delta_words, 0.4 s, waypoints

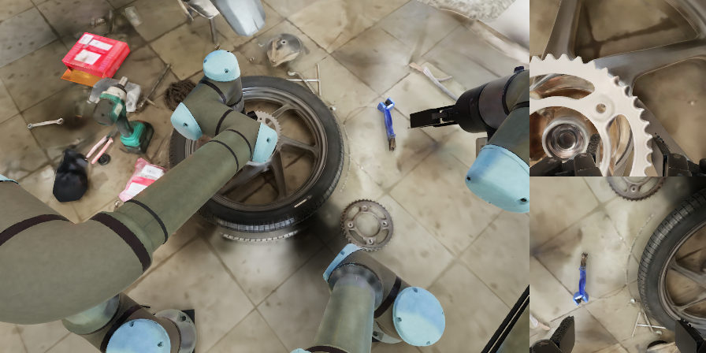R 341 516 349, -6 89 45, -99 0 -12, 87. L -101 782 469, 1 100 1, -90 1 -43, 48. Camera 926, -2 92 40, 100 2 0

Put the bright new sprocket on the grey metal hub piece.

L down 6 tipnear 3 tipleft 1 close 40
